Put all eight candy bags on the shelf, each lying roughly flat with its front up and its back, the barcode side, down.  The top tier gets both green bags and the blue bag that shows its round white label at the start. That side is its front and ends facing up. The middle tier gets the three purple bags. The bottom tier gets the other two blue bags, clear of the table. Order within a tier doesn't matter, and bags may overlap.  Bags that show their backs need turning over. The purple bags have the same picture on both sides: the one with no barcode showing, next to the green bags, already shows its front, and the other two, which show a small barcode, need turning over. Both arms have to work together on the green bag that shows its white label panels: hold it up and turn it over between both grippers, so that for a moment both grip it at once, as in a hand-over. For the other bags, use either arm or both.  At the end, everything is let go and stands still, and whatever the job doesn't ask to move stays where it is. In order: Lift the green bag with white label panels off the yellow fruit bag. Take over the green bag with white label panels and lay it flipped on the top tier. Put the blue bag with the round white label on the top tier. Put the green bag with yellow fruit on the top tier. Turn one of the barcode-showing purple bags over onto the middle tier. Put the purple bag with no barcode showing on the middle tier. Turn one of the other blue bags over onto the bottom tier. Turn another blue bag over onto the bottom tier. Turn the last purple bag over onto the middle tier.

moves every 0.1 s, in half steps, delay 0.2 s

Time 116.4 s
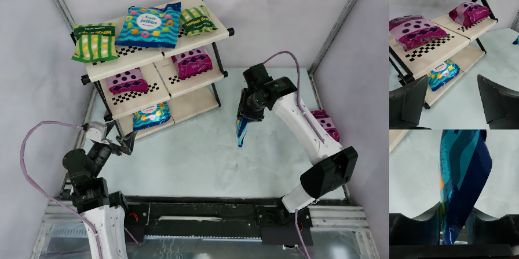C559 R538684367487589544595523480034 L436665348538495592592500461082

R466506447487512528490
R472508455486504522490
R478512462483500517490
R479516464483498515490
R480518463482496513490
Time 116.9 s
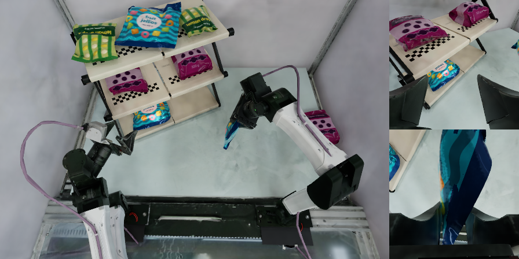C559 R533685364482586548587537466034 L436665348538495592592500461082

R479518461482496513490
R483514464484496512490
R486508469487496510490
R490500478492496506490
R495498485495498503490
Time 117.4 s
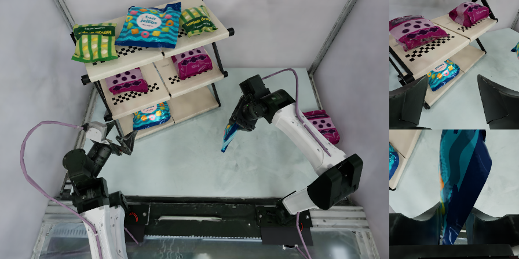C559 R531687362479587544585538464033 L436665348538495592592500461082

R499500489
R502502495
hold
hold
hold
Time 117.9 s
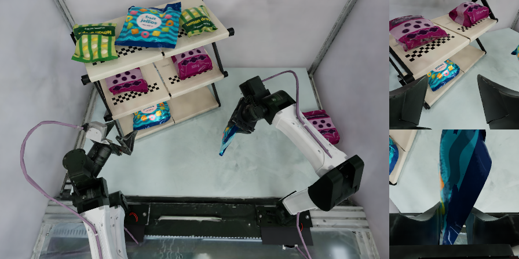C559 R530687359477588541585539464033 L436665348538495592592500461082

R502498504
R502498504
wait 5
R485490509509510515490
R471482518518520529490
R450470517527532553490
R435458513534540572490
R430448497546544598490
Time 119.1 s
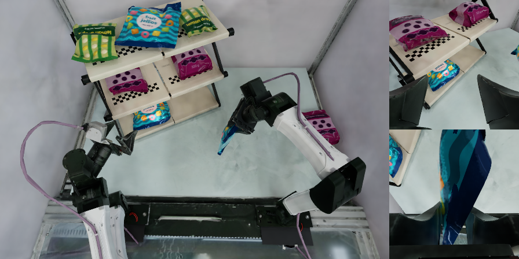C559 R529686359474586544581544461033 L436665348538495592592500461082

R427432486555544618490
R435430475557536626490
R441416477554528629490
R444408502554522620490
R447406518555518611490
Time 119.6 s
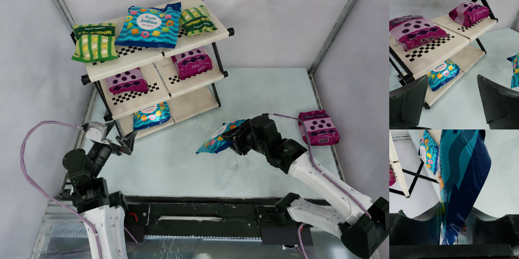C559 R521689348451557566541582460033 L436665348538495592592500461082

R448418544553516594490
R448430562552514582490
R442454602548518559490
R439476635546520542490
R435488668545524530490
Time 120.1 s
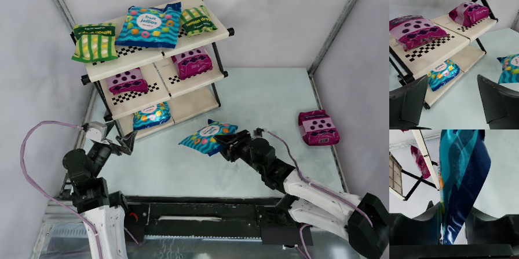C559 R513691350440526576505596471033 L436665348538495592592500461082

R437492691543528522490
R439470708549532519490
R446434700556532520490
R451410687558530519490
R462418697556534516490
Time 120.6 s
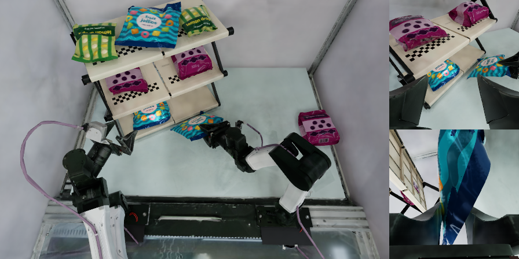C559 R499711376448527581506596472033 L436665348538495592592500461082

R468422694555534514490
R469436689551536509490
R479454647542530509490
R479468616537522507490
R490484578530516508490
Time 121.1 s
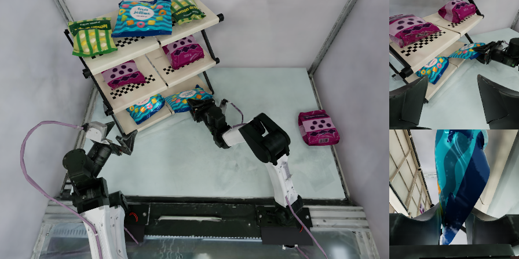C559 R487710410459510591502599490033 L436665348538495592592500461082

R495494555527512510490
R504494531523508511490
R509488520523508511490
R512496512517506508490
R513504509511506506490
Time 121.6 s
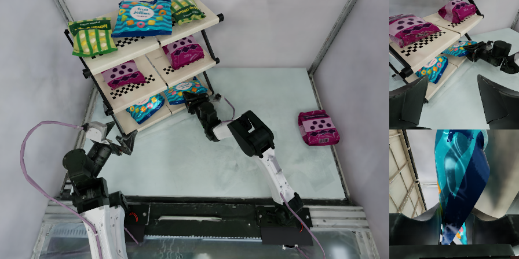C559 R482715422464503593501600497033 L436665348538495592592500461082

R515524508495506498514
R514544507478506491511
R518558500454506482521
R522560494435506475510
R517514503447506481527
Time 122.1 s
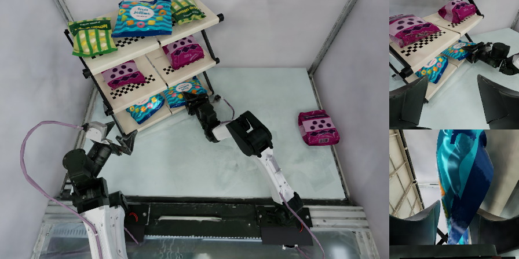C559 R482719422464507593503600494045 L436665348538495592592500461082

R513486509460506486521
R513490509476504491514
R515504504484504494500
R516508501489504496500
R516500501495504498500
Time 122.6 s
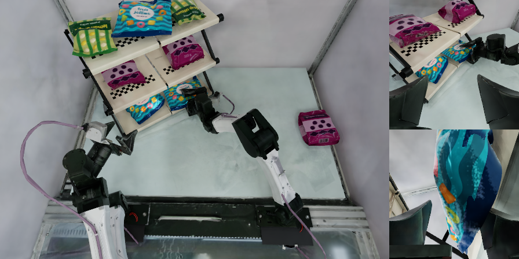C559 R482720423467531589510595471074 L436665348538495592592500461082

R516500501
R516500501
R514500502
R512500503
R510500502
